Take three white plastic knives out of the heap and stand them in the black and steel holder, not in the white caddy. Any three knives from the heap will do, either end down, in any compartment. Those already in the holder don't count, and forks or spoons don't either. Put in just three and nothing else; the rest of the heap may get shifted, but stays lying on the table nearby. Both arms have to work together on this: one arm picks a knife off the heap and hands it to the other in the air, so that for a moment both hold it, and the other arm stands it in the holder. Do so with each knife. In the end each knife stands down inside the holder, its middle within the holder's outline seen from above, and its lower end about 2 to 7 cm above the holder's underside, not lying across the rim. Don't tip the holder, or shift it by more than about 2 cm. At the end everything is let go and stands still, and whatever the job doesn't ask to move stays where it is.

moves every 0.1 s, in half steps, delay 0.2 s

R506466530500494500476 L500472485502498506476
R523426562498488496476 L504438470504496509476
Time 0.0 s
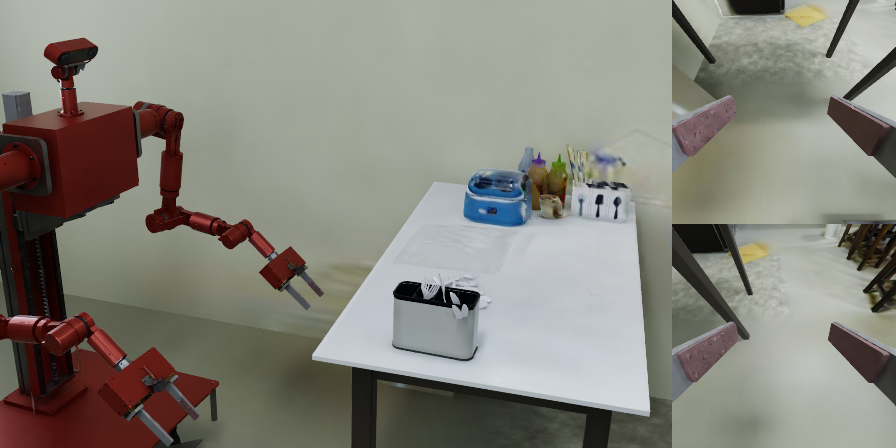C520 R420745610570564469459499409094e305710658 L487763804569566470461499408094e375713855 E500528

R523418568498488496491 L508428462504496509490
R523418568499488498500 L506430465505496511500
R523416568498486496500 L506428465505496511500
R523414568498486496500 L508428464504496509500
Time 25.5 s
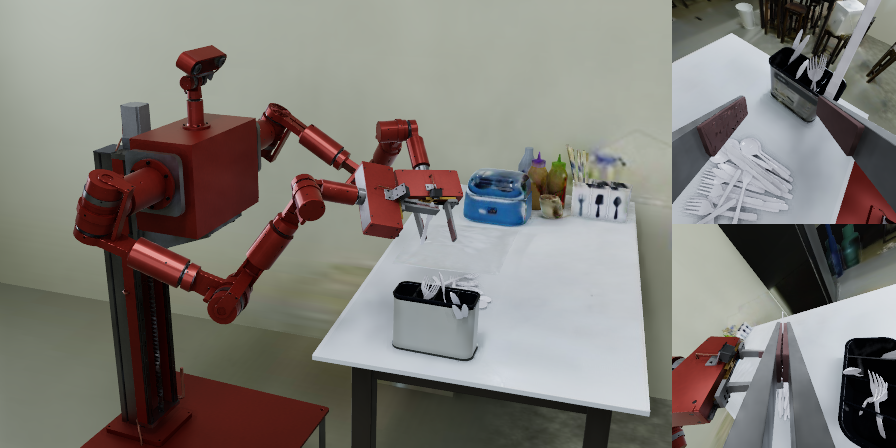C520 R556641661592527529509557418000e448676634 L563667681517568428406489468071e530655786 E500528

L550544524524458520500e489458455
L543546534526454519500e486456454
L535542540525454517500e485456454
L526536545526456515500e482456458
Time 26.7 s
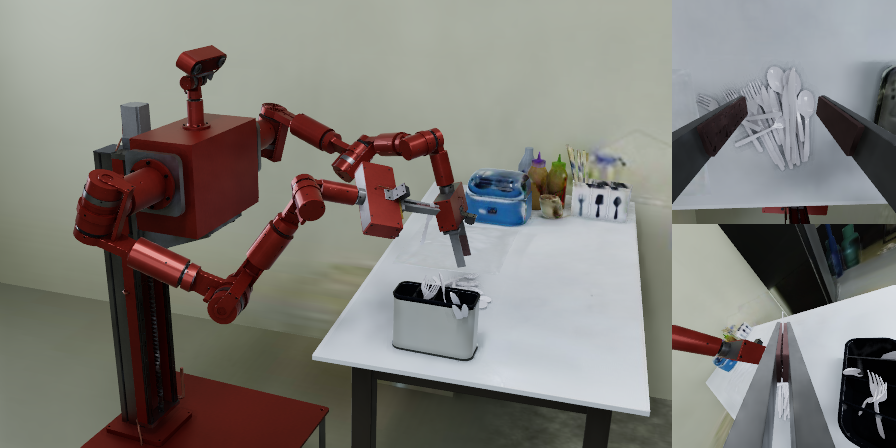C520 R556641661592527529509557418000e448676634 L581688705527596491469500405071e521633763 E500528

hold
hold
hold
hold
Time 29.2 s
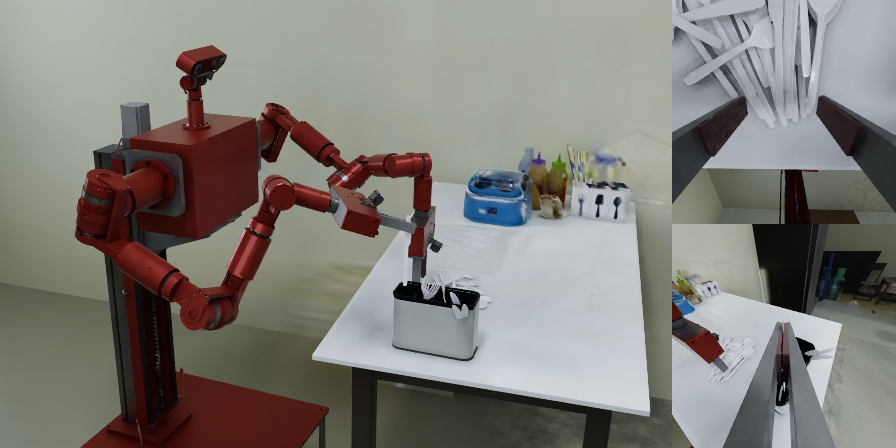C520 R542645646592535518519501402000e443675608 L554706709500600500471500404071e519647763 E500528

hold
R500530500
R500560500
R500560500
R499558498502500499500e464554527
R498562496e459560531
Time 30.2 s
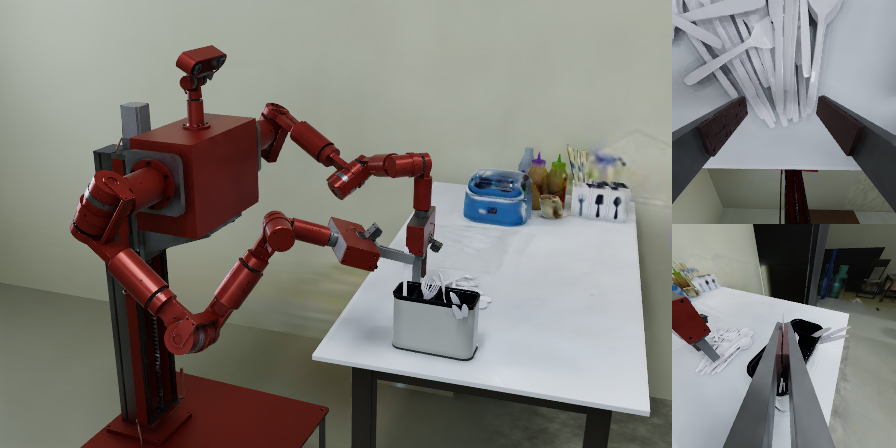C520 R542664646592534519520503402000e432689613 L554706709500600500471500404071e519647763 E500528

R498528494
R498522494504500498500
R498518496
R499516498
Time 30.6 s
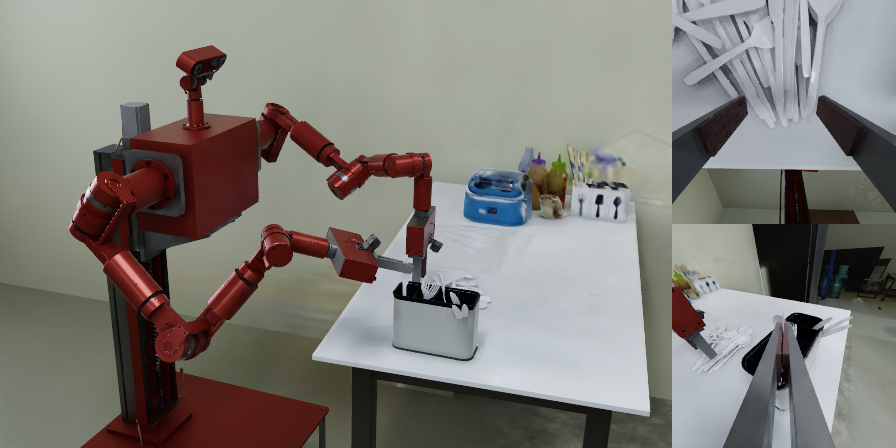C520 R542669645593531520520505402000e427693613 L554706709500600500471500404071e519647763 E500528

R499512498502500499500
R499508498
R499510498503500501500
R499510498
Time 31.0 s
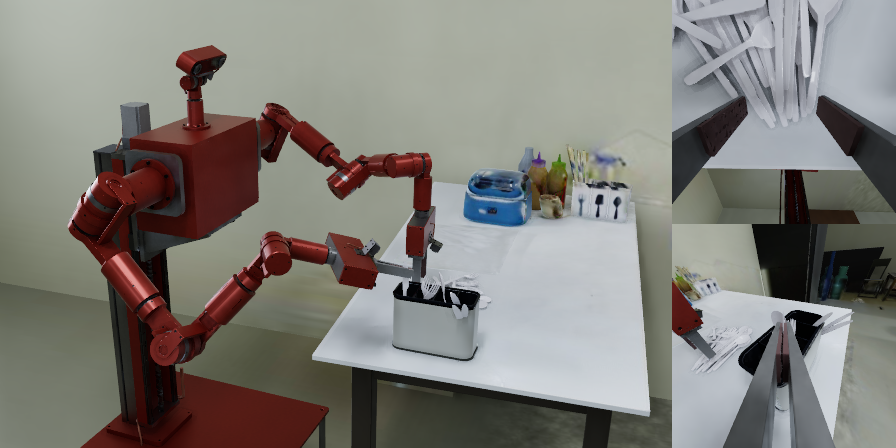C520 R542671645593530521520506402000e425695613 L554706709500600500471500404071e519647763 E500528

R499508498
R499504498
hold
hold
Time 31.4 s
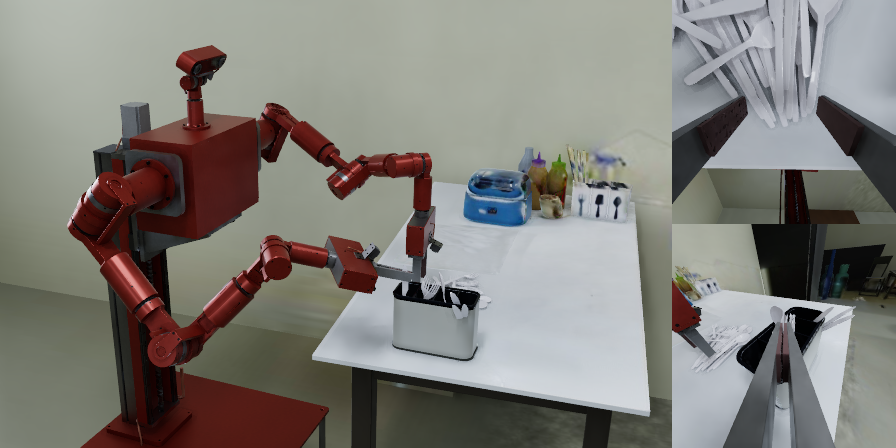C520 R541673644593530521520507402000e424696613 L554706709500600500471500404071e519647763 E500528

hold
R500500500501500497514 L500504500500500500474
R500500500502500499513 L498506501500500500474
R500502500500500500505 L499508503500500500488
L499508503
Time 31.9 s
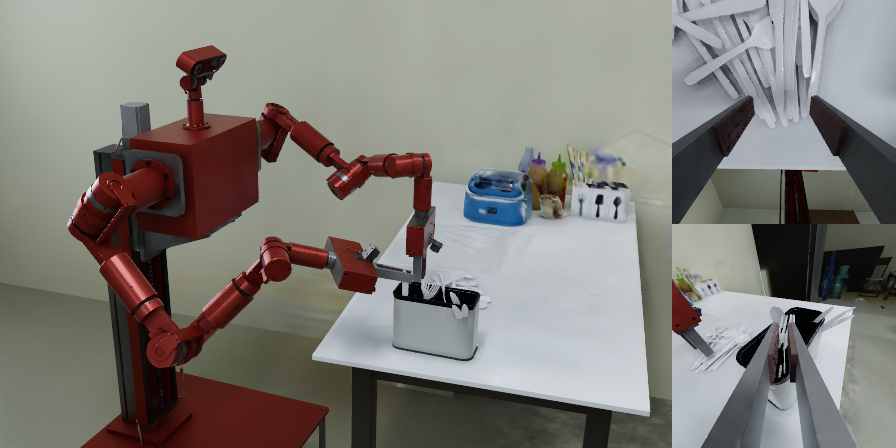C520 R541673644593529521520508402011e423696613 L554706709500600500471500404052e519647763 E500528

L499508503
L499508503e509498511
L499510503e509496511
L501508502
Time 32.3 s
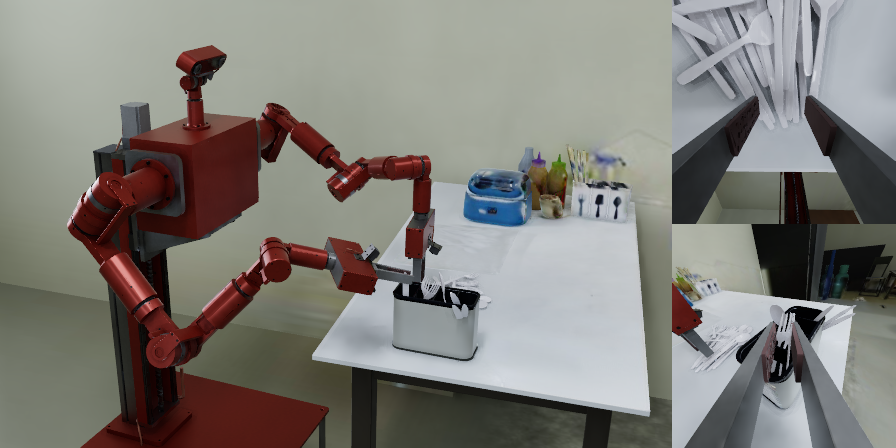C520 R541673644593530521520508402014e423696613 L554708709500600500471500404046e520648764 E500528

L499508503
L499506503
L500502500
hold
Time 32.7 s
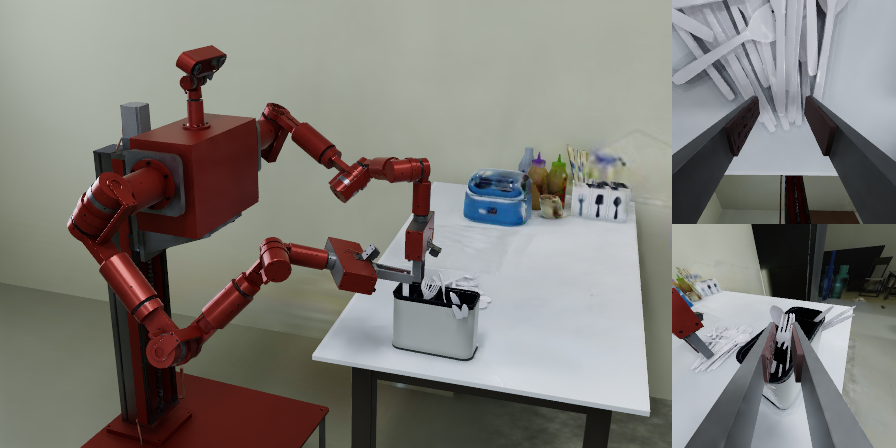C520 R541673644593529521520508402014e423696613 L554709710500600500471500404046e521649765 E500528

hold
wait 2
R500466500
R500432500
R508432518514502503526
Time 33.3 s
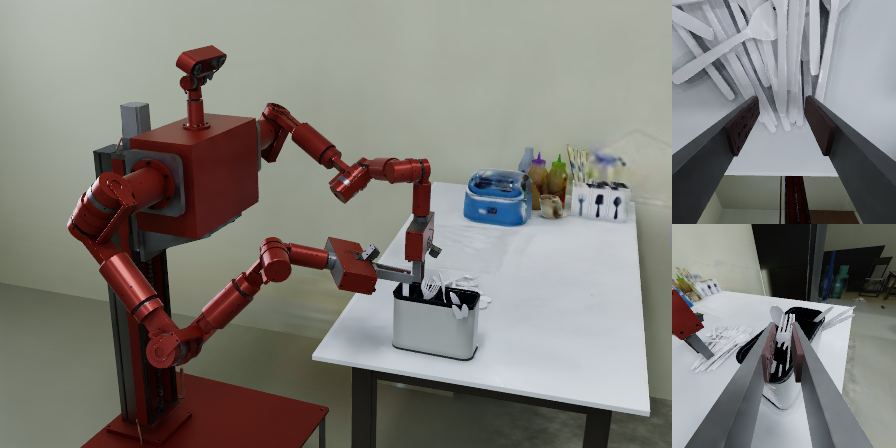C520 R541673644593531521519508402014e425695613 L554709710500600500471500404046e521649766 E500528

R513448536527504506526
R517456545532504508511
R521460548534504509500
R520460550534504507500
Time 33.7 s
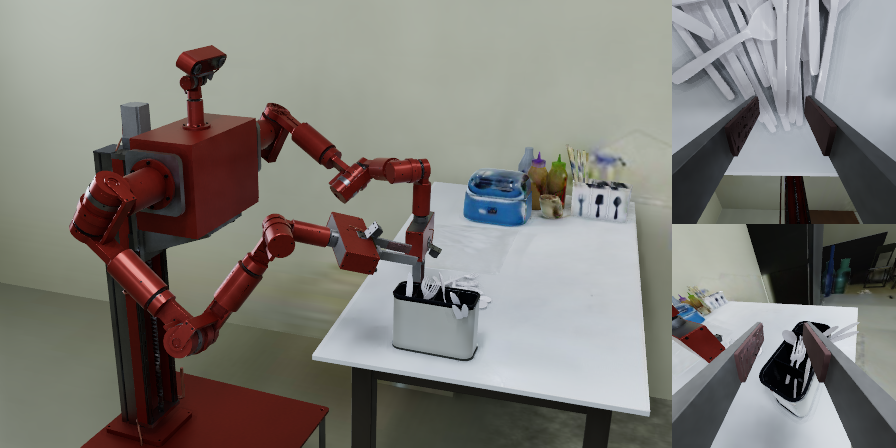C520 R544659650592530524516525405040e433690618 L554709710500600500471500404046e521649765 E500528

R518460551534504507500
R520462550534504509500
R520460550534504509500
R510476528519502505500
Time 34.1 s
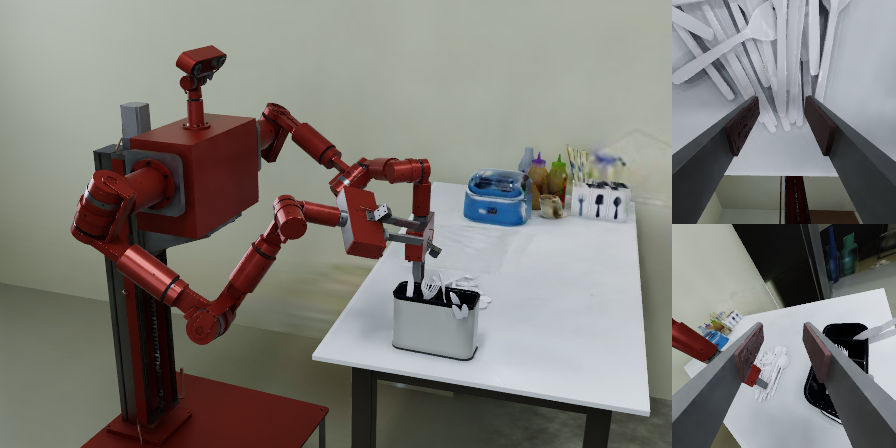C520 R548652659592529528511547413040e440685626 L554709710500600500471500404046e521649765 E500528

R501494508
hold
hold
hold
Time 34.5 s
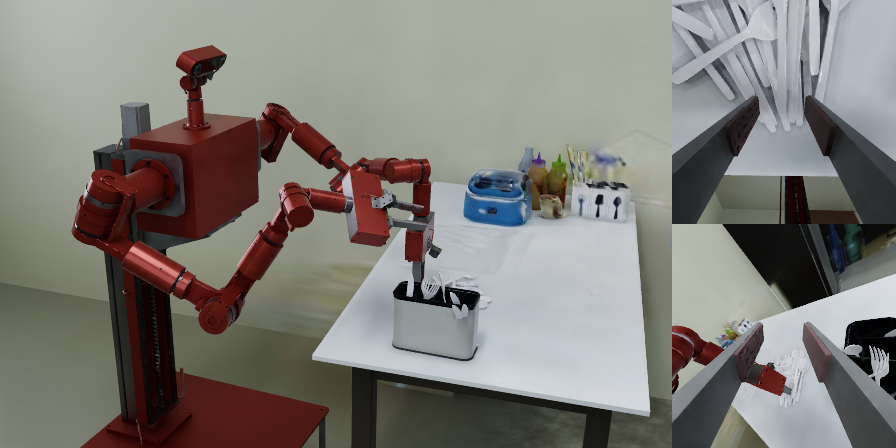C520 R550646665591528530509558419040e444682632 L554709710500600500471500404046e521649766 E500528

L500504500500500500467
L502508499500500500467
L502504499500500500483
L500504500
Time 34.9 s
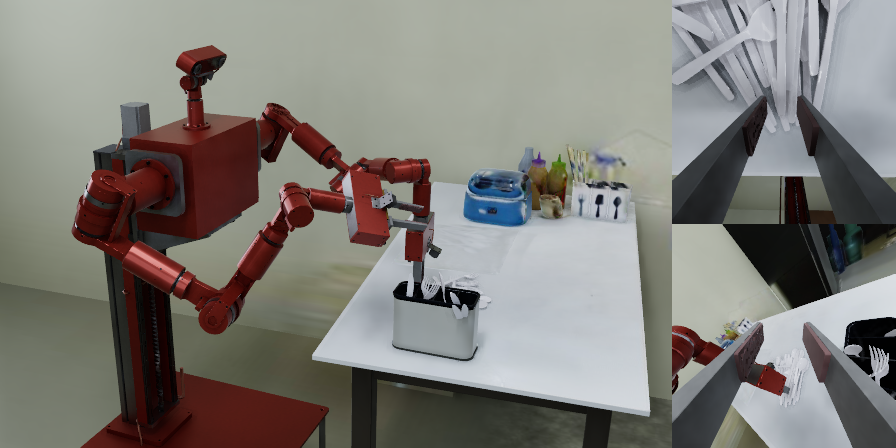C520 R550646665591528530509558419040e444682632 L554710710500600500471500404023e521649766 E500528

L500506500
L500506500
L500506500e507492506
L500506500e507492506
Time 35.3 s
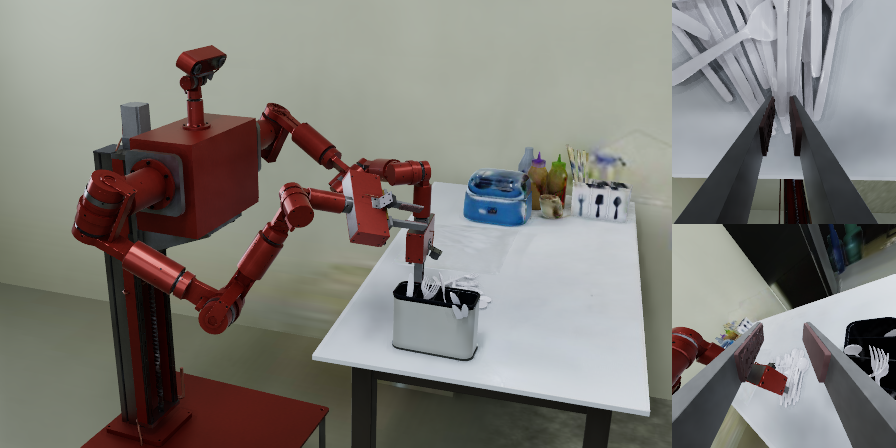C520 R550646665591528530509558419040e444682632 L554711710500600500472500404014e521649766 E500528

L500506500
L502504499
L500504500
L500504500
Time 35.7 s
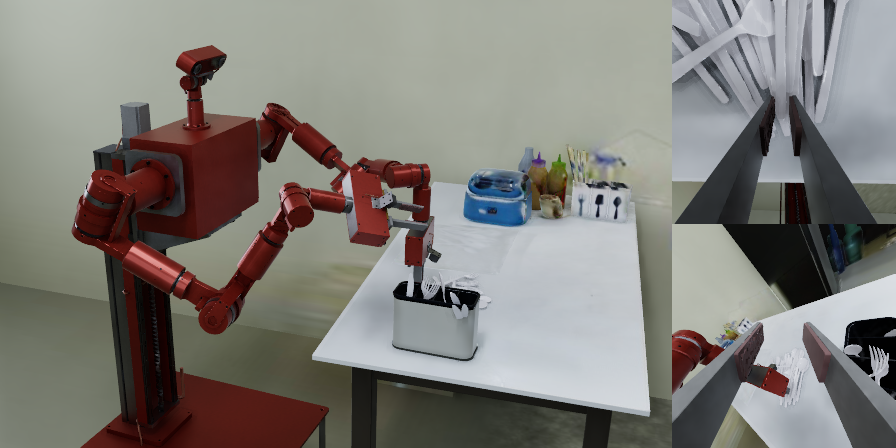C520 R550646665591528530509558419040e444682632 L554713710500600500471500404014e521649766 E500528

L500504500
L500504500
L500504500
L500504500
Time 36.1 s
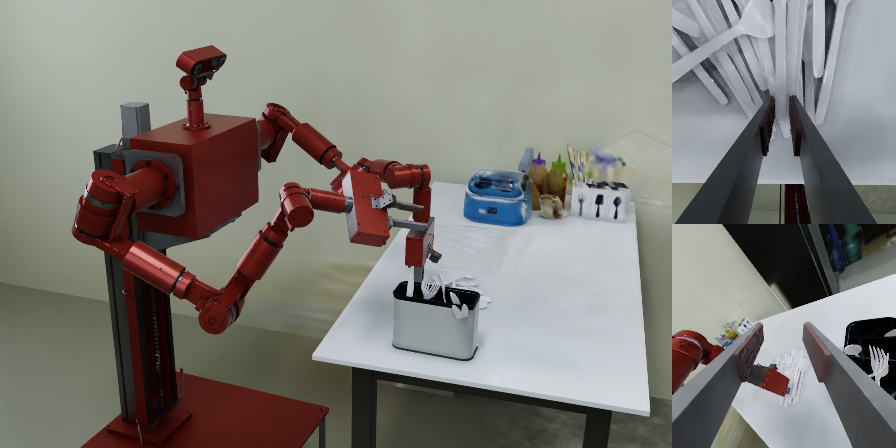C520 R550647665591528530509558419040e444682632 L554713710500600500471500404014e521649766 E500528

L500506500
L500504500500500500495
L500500500500500500495
hold
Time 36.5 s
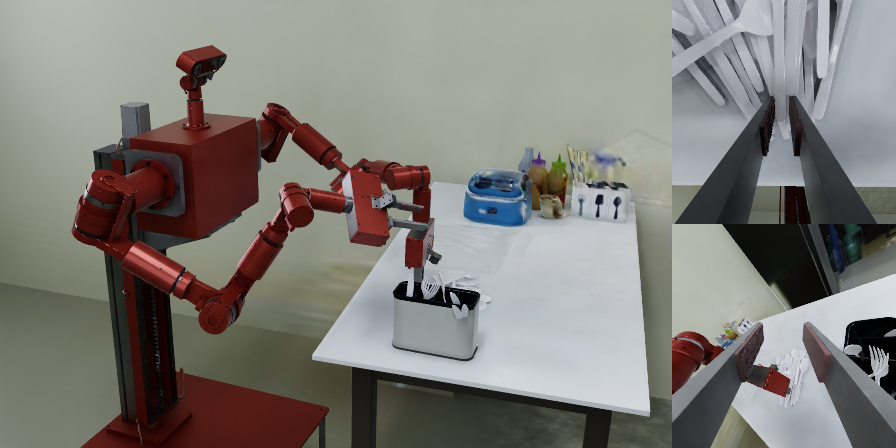C520 R550647665591528530509558419040e444682632 L554714710500600500471500404010e521650766 E500528

hold
hold
L496490502
L491480504500498500500
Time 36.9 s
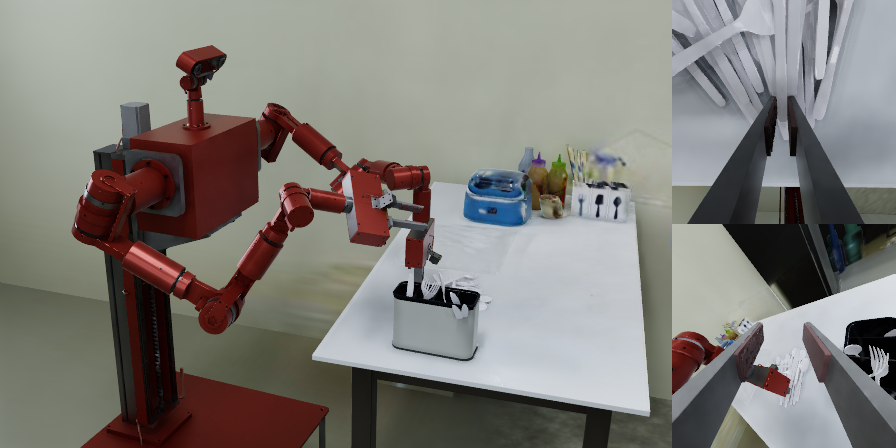C520 R550647665591528530509558419040e444682632 L554714710500600500471500404010e521650767 E500528

L493472499497502497500
L494470492493506494500
L497466482487516490500
L500464474483526486500
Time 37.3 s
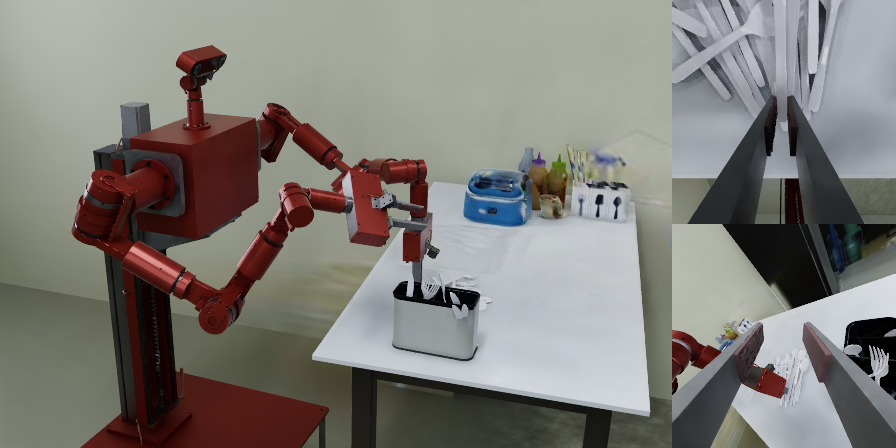C520 R550647665591528530509558419040e444682632 L553709709502600498470498405010e522651768 E500528

L501464473482526484500
L501462471482526484500
L501462471482526484500
L503464471480526485500
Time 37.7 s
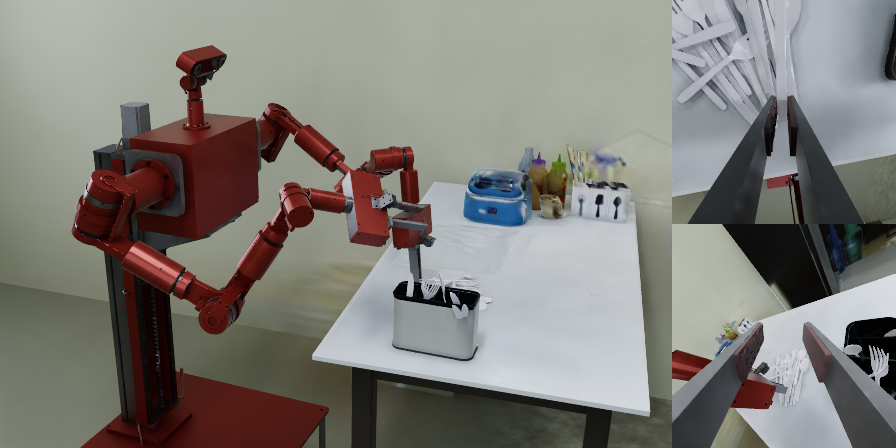C520 R550647665591528530509558419040e444682632 L552700703512598482451490414010e524654774 E500528

L502462469479528483500
L501462471481526482500
L501462471482526484500
L500462470480526485500
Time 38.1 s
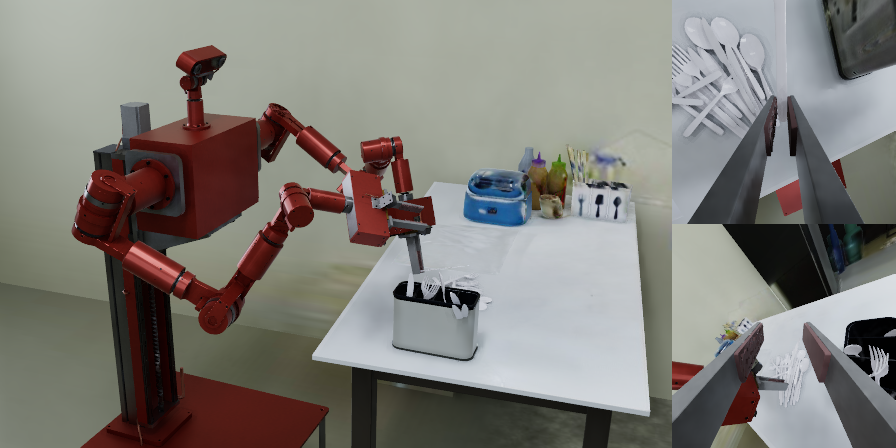C520 R550647665591528530509558419040e444682632 L552693697518592466434486426010e526657778 E500528

L500462470480526485500
L501462471482528484500
L501462471482526484500
L501462471480526485500
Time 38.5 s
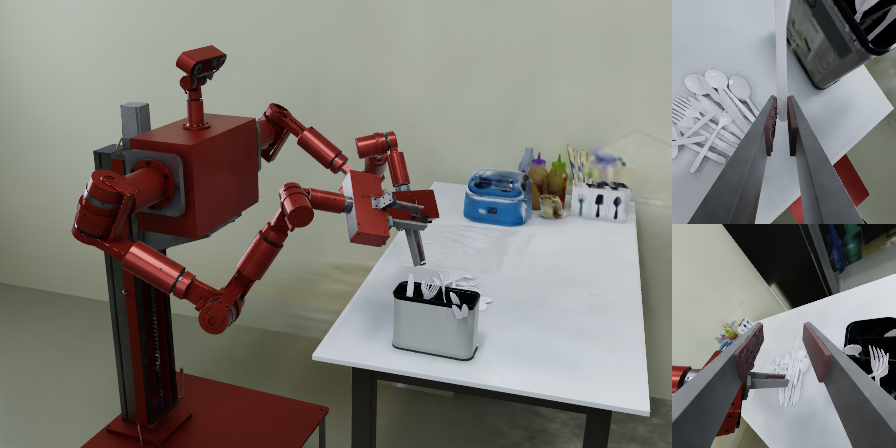C520 R550647665591528530509558419040e444682632 L552683689520583448417486447010e528659783 E500528

L500462470480526485500
L500462470480526485500
L500460470480526485500
L501460471482526484500
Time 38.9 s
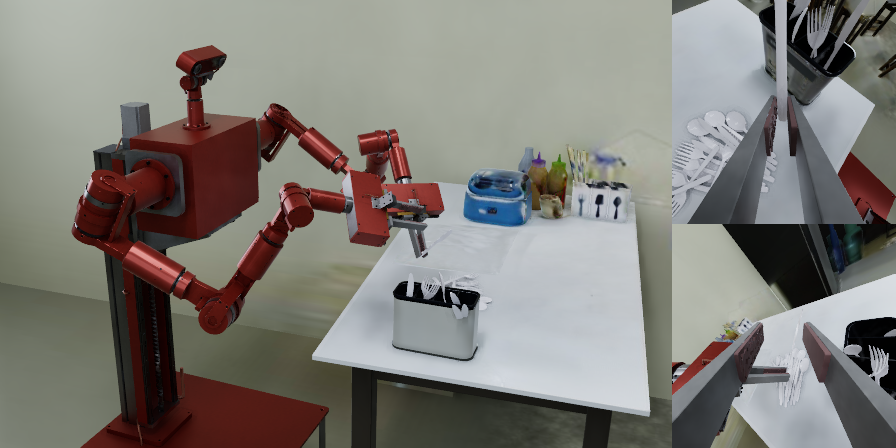C520 R550647665591528530509558419040e444682632 L552676683518573434407490464009e528660787 E500528

L499462472482528484500
L498462470480526485500e496508500
L499478483489514494500e495508493
L501496497
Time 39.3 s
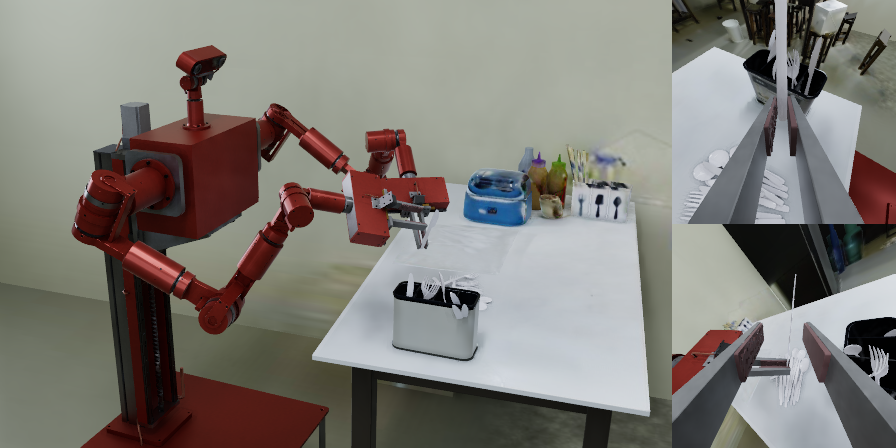C520 R550647665591528530509558419040e444682632 L553666677510559420401500488009e529661789 E500528

hold
hold
hold
R511492495
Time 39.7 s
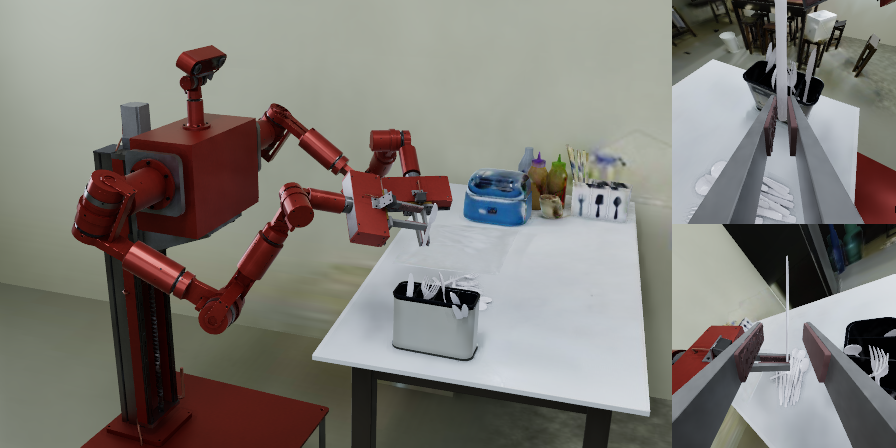C520 R550647665591528530509558419040e444681632 L553666676509557419401499489009e528662789 E500528

R519484489
R521482489
R521482489497500499500
R521480489
R523480488
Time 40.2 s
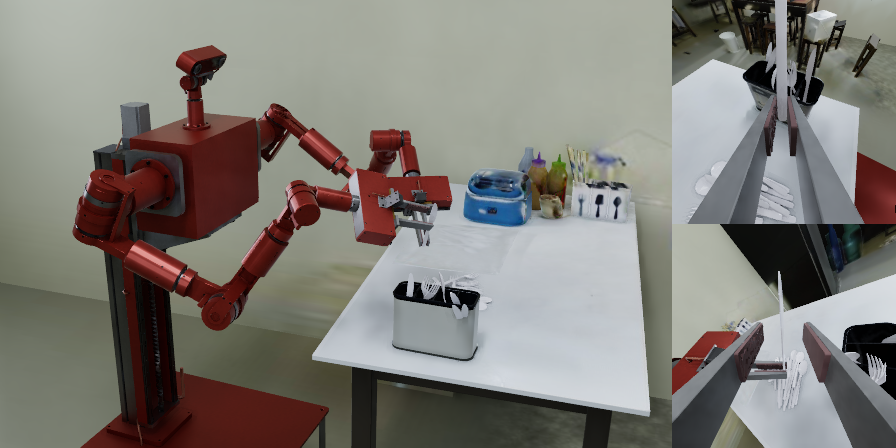C520 R554645662591529530508557418040e447678631 L553666676508557419401499489009e528662789 E500528

R513488494499502498460
R502496499499502498460
R500500500500500500477
hold
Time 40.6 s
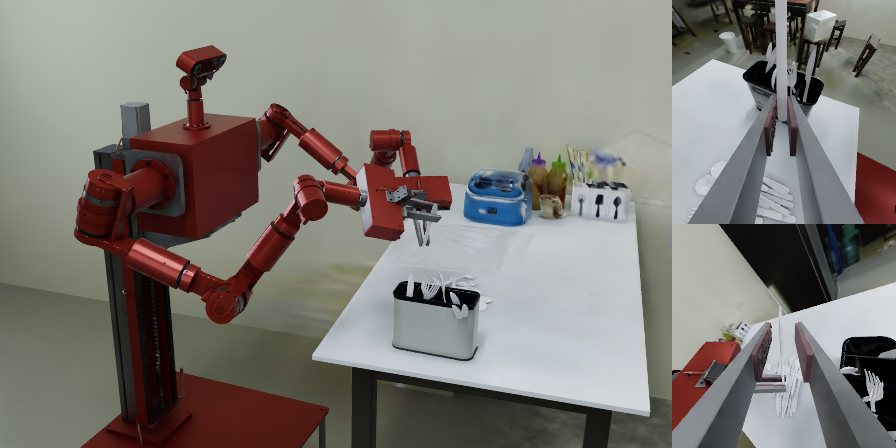C520 R557642661591529529508557418013e449675630 L553666676508557419401499489009e528662789 E500528

hold
hold
hold
hold
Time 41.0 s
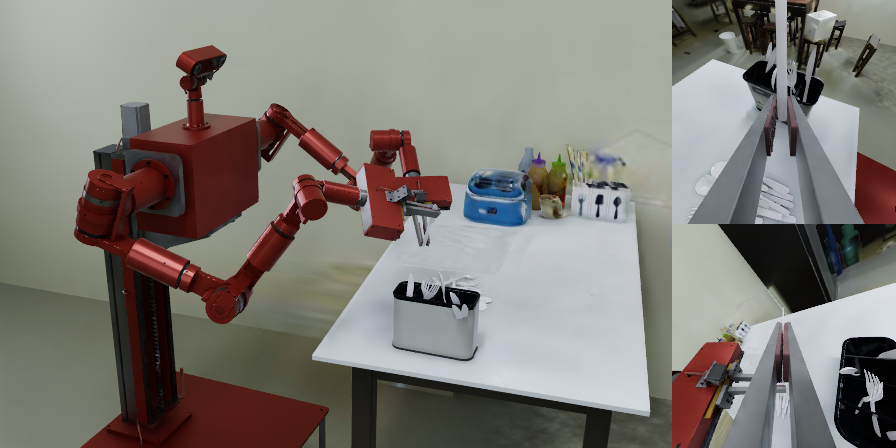C520 R557642660591528529508557418000e449675630 L553666676508557419401499489009e528662789 E500528

hold
hold
hold
L500500500499500498511
L500500500499500498511
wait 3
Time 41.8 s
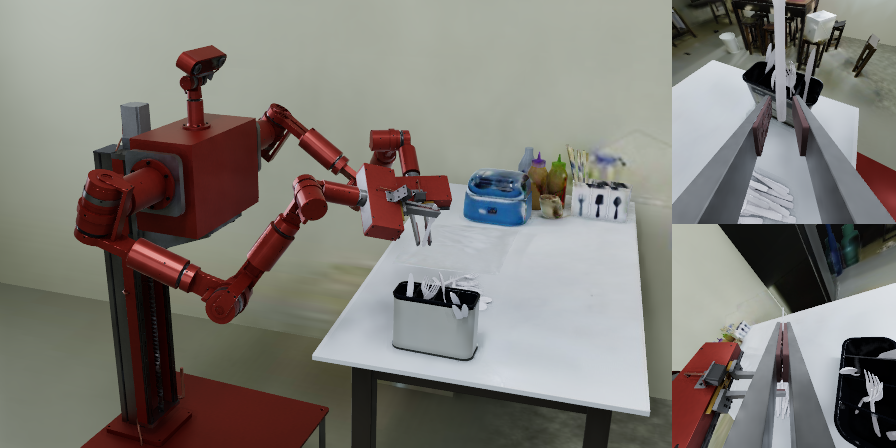C520 R557642660591528529508557418000e449675630 L552666676508557418401500489020e528662789 E500528

hold
L498478525500500500540
L495456548500500500540
L498472531500498500534
L501494508500500500514
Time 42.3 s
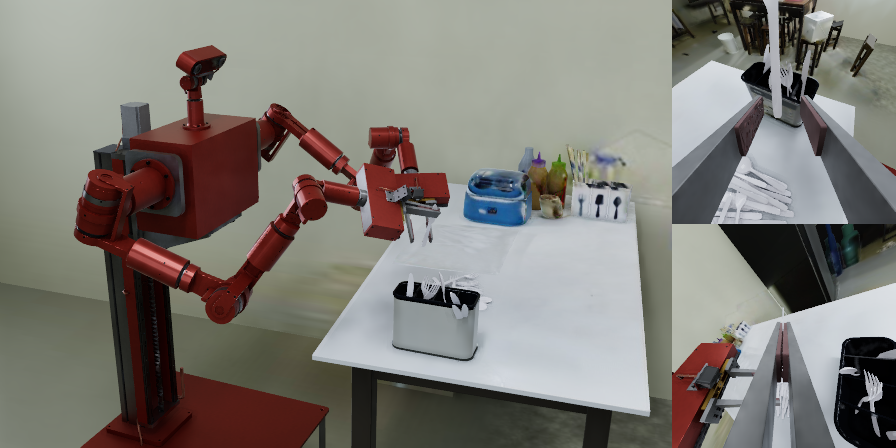C520 R557642660591528529508557418000e448675630 L551663679508557418400500490047e529662790 E500528

hold
hold
hold
hold
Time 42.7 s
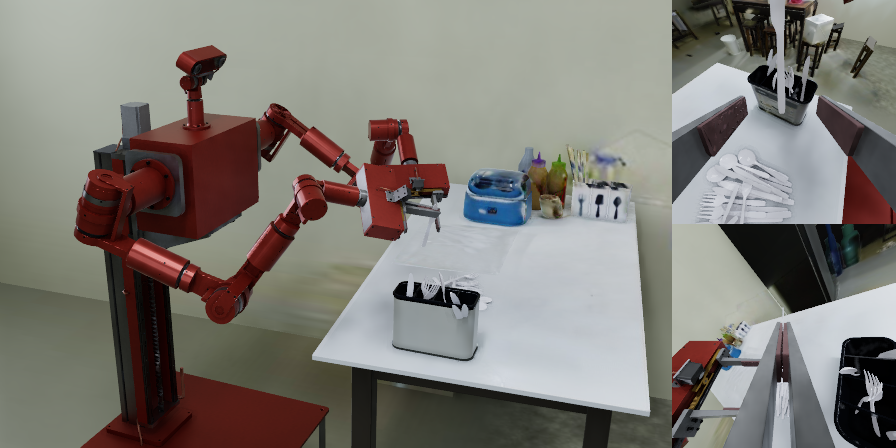C520 R557642660591528529508557418000e448675630 L552660682508557418401500490071e530660793 E500528

L504502498503498501500e500496496
L516508497505492507500e500492489
L533518496509484511500e499488483
L547526497513476514500e500480474
L556534498514470518500e497476468
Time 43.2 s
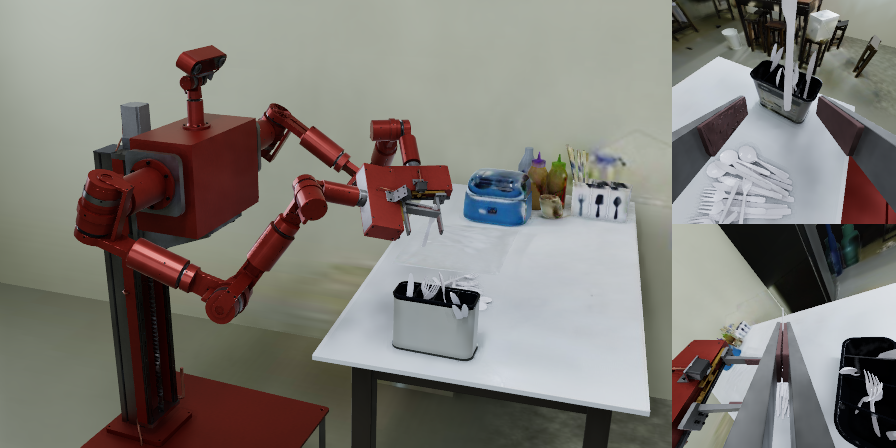C520 R557642660591528529508557418000e449675630 L555662682510560421401497485071e530659791 E500528

L560540502518466521500e497470462
L559542509522462521500e494464457
L555544517523460523500e491460454
L551546526525458522500e489460455
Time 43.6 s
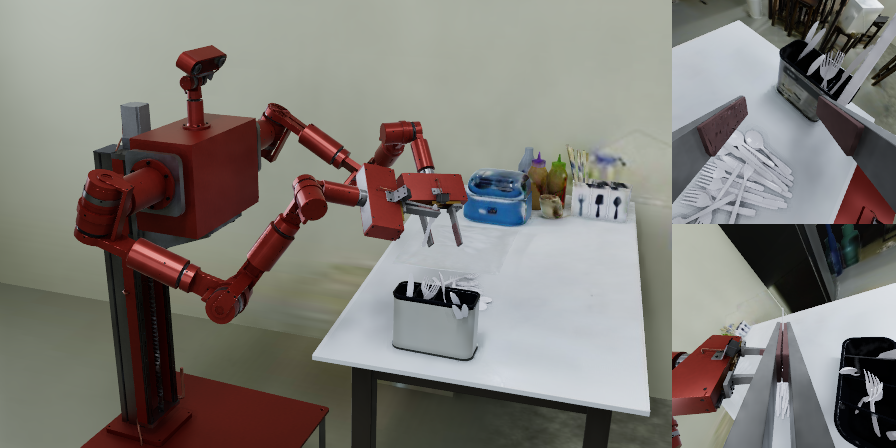C520 R557642660591528529508557418000e449675630 L569671683520574435411485456071e529652783 E500528

L543544534526454519500e486458454
L535538540525454517500e485458456
L524536546524456516500e483458460
L516528547524460511500e482460464
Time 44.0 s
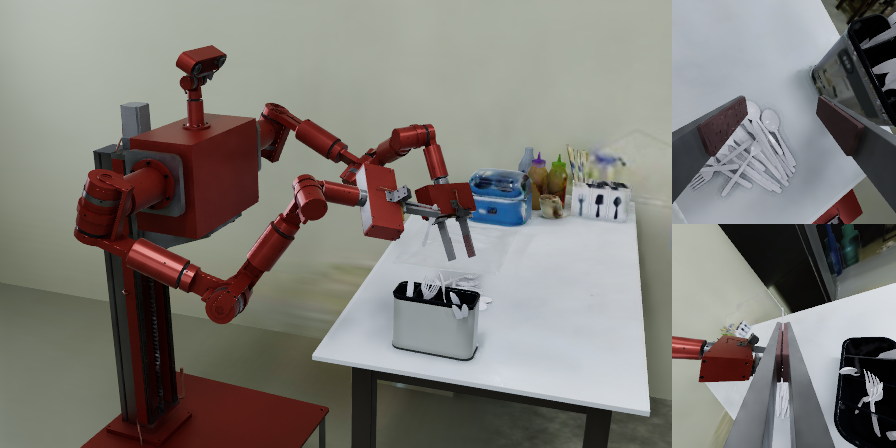C520 R557642660591528529508557418000e449675630 L578681689525586456431484429071e527644774 E500528

L510522548523464508500e481462467
L505514546520468506500e483470470
L502510540518474505500e485472476
L499504529512480502500e489482485
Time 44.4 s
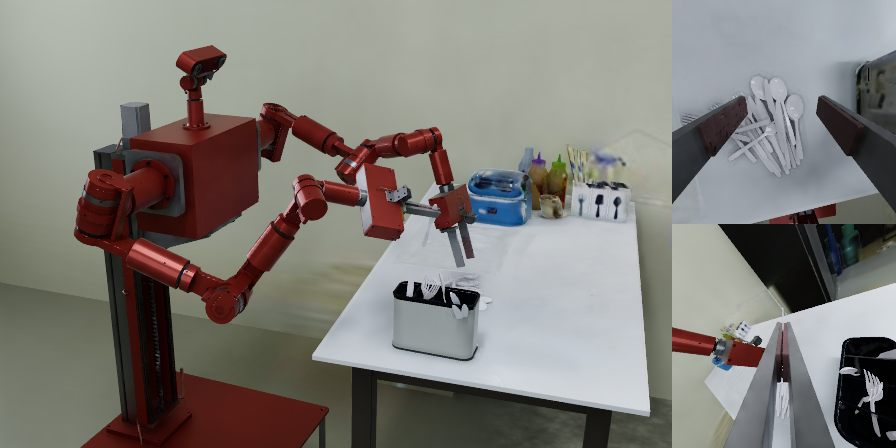C520 R557642660591528529508557418000e449675630 L581687699527594480457493410071e523636766 E500528

L499502518507488501500e495494493
L499502507e498498496
hold
hold
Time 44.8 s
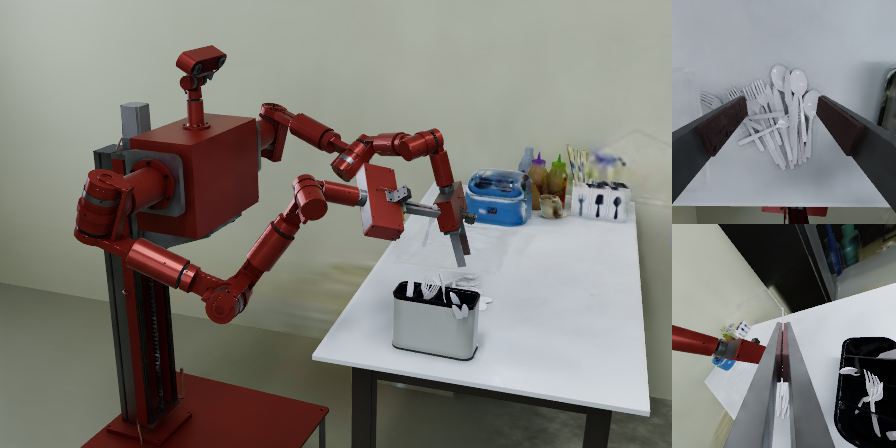C520 R557642660591528529508557418000e449675630 L581689705527596492470500405071e521632762 E500528

hold
Le506498508
Le508498508
Le508498508
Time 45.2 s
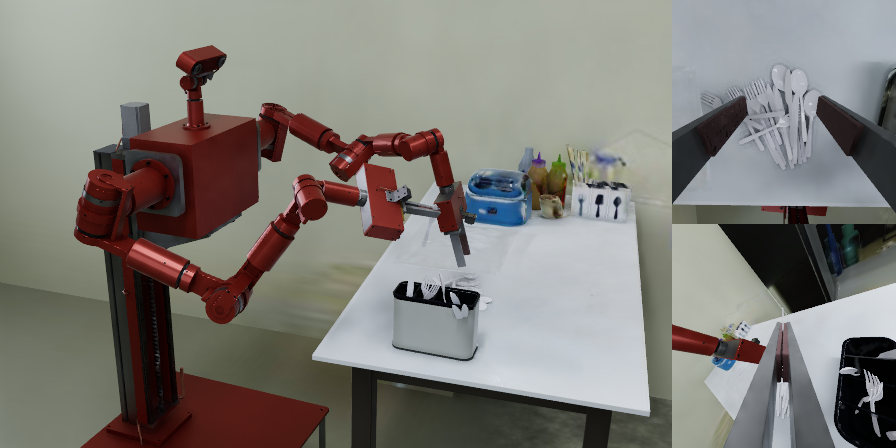C520 R557642660591528529508557418000e449675630 L581688705527596492470500405071e520633762 E500528

L491508500499500503500
L482516499501498506500
L481520502503498507500e495492493
L480518500503498507500
L478518501502498510500
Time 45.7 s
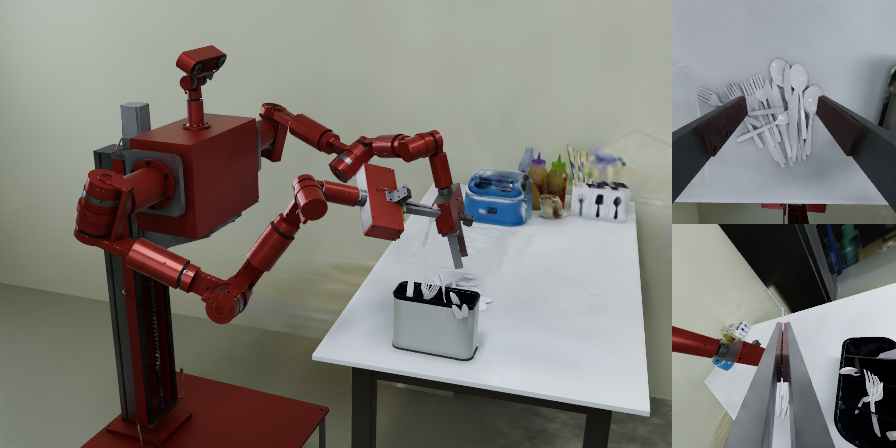C520 R557642660591528529508557418000e449675630 L579691705524597493470500405071e520633761 E500528

L478518501501498508500
L480518500501498508500
L480520500501498508500e496492495
L478520499503498507500
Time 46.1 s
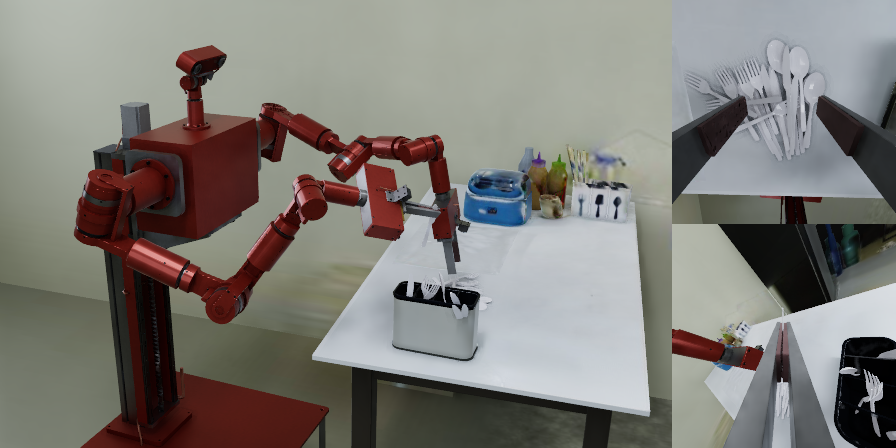C520 R557642660591528529508557418000e449675630 L575694706518598495472500404071e519633760 E500528

L480518500503500507500
L483516501501500508500
L483514501501498508500
L487512499502498506500
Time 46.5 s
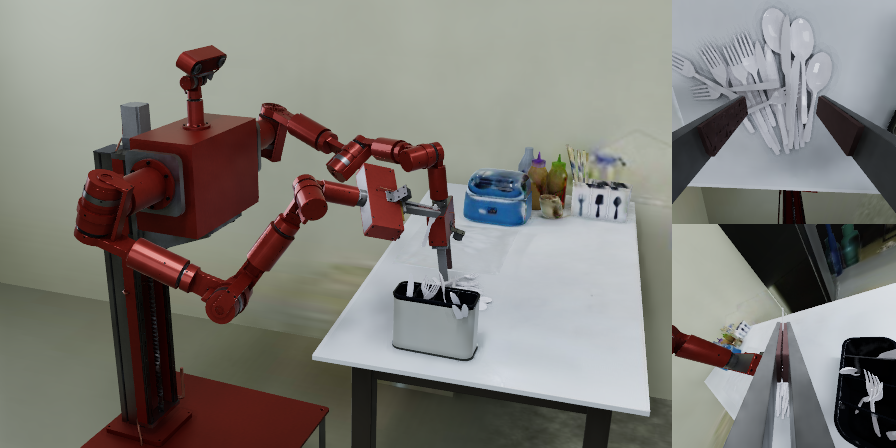C520 R557642660591528529508557418000e448675630 L570699706512599497473500404071e518632759 E500528

L488512498502498506500
L489510500
Re506500499 L489504500502500504500e503510503
Re498500501 L489508500502500504500e498492496
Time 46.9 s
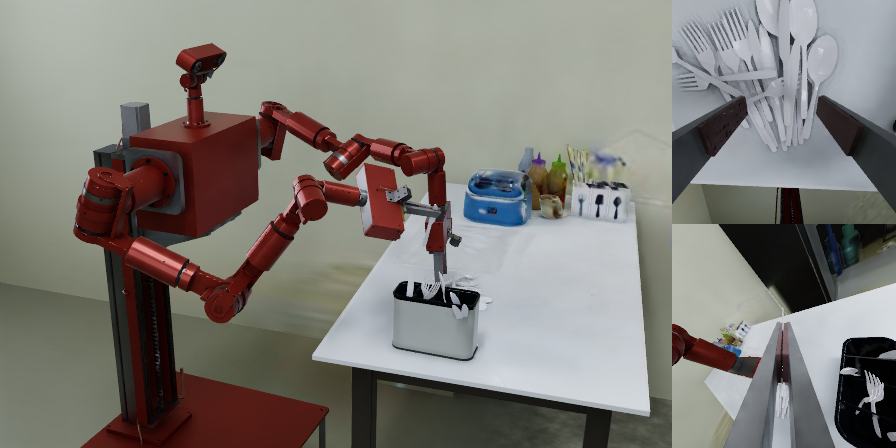C520 R557642661591529529508557418000e448675630 L568701706509600498475500403071e517631757 E500528

Re498502501 L491506500502500504500e498496496
R500504500 L493506499502500504500
L493506499
Re506500498 L491500500502498504500e504508505
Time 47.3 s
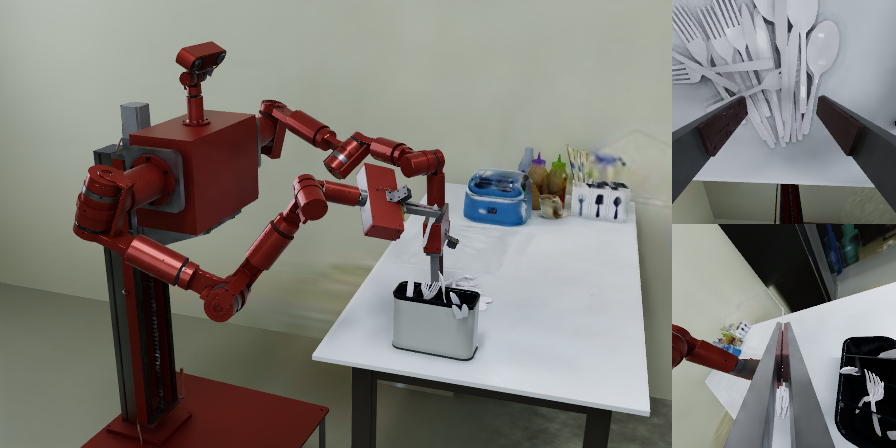C520 R557642661591528529508557418000e447674630 L565704706505600499475500403071e516629757 E500528

Re498502501 L491506500e501498502
R500506500 L494508501502500504500e500500500
R500506500 L494508501
R500504500 L496508500502500504500
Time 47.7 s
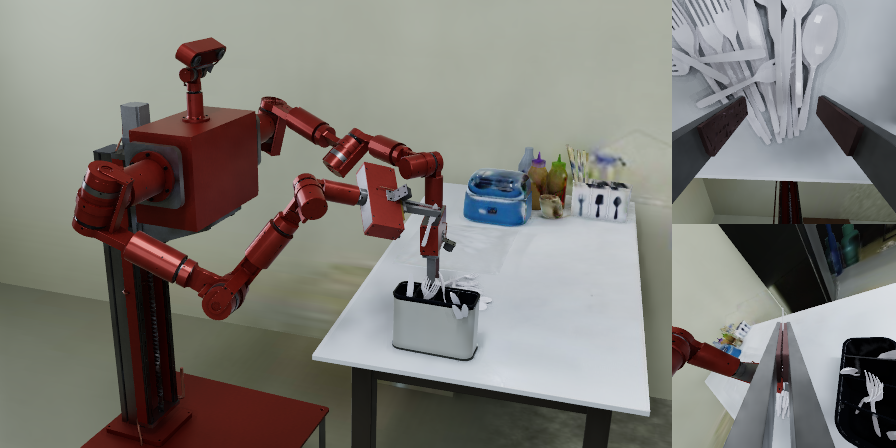C520 R557642661591529529508557418000e447673630 L563704705503600499475500403071e515627756 E500528

L495506498
L493504499502500504500
L493504499502500506500
L494506501
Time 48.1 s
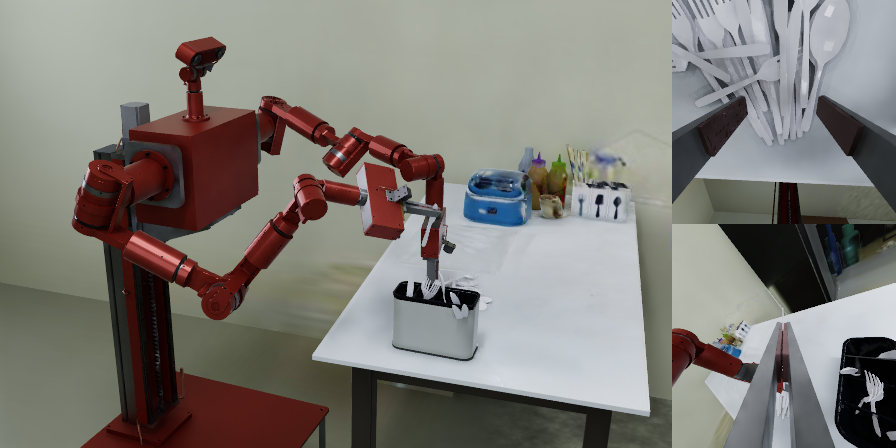C520 R557642661591529529508557418000e446673630 L562706706502600499476500403071e515626756 E500528

L496506500
L499504498
hold
hold
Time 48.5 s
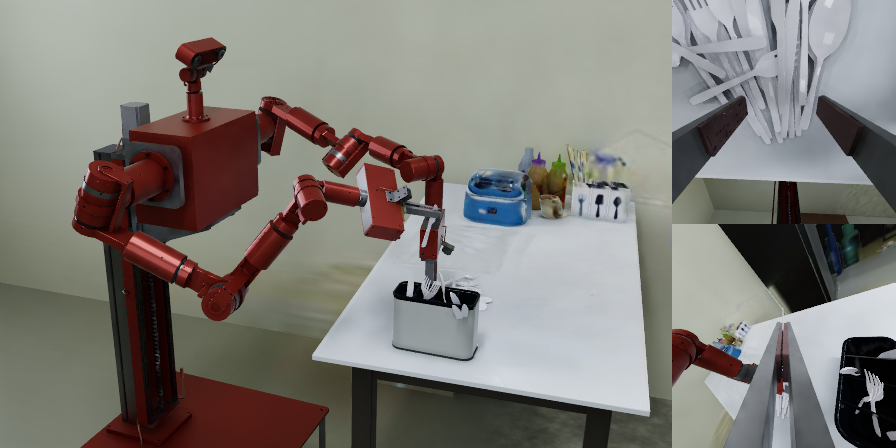C520 R557642661591529529508557418000e446674630 L561706706501600499476500403071e515626755 E500528

hold
R490500491490498498500e498502490 L500502500500500500500
R465498469466496493500e490508463
R439504450441492489500e483510435
R425516447430490489500e474512424
R428524455436492493500e474510430
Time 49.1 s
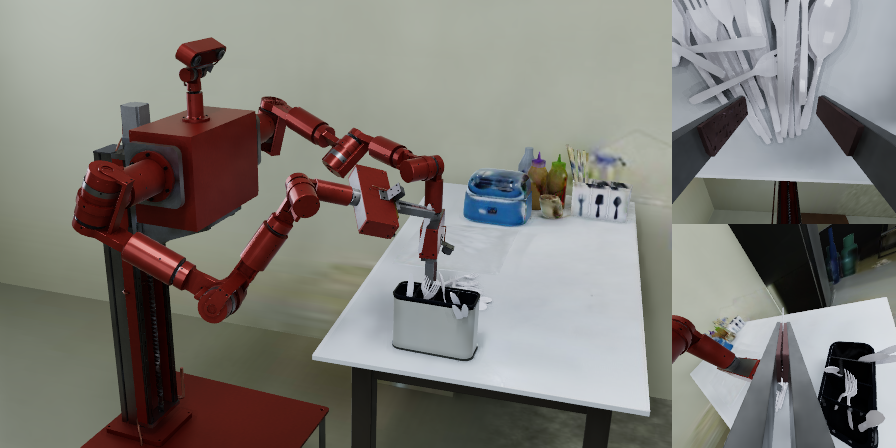C520 R552641656592530526513540409000e445674625 L561706706501600499476500403071e515626755 E500528

R452520470455494498500e480506454
R482510488482498499500e492502482
R497504497
hold
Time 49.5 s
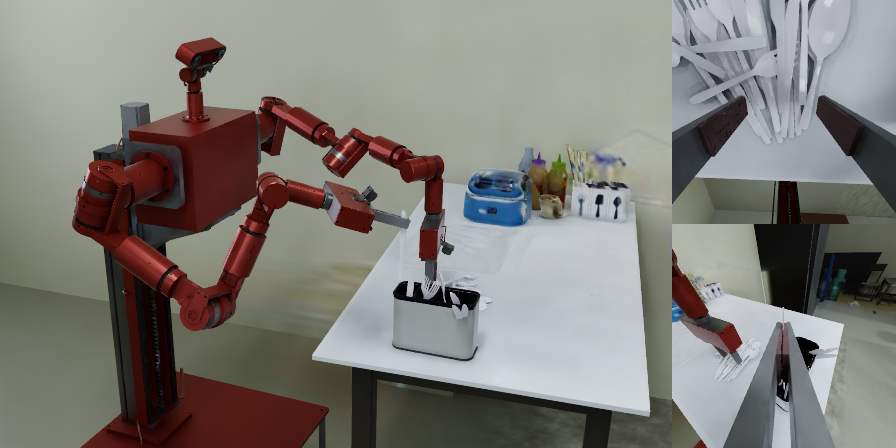C520 R539644649592534519520501402000e441676613 L561706706501600499476500403071e515626755 E500528

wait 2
R500530500
R500560500
R500560500
R498560496502500499500e460548517
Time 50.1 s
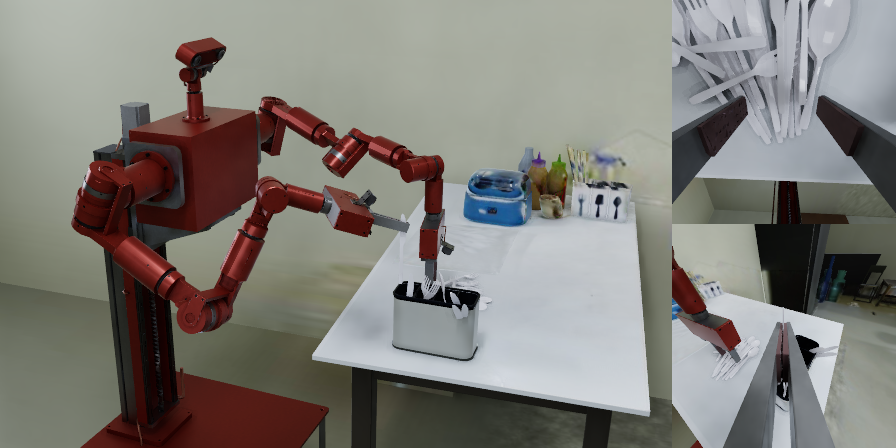C520 R539650649592534519520501402000e437680614 L561706706501600499476500403071e515626755 E500528

R498562494504500498500e453550518
R497556497
R497532499
R498526496504500500500
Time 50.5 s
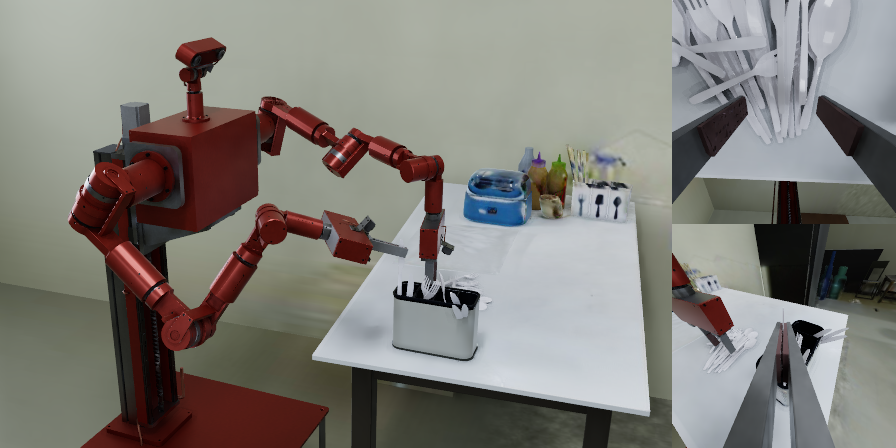C520 R539662648592533519520502402000e430688615 L561706706501600499476500403071e515626755 E500528

R498530494506500498500
R498528494506500498500
R498522496
R498518496504500498500
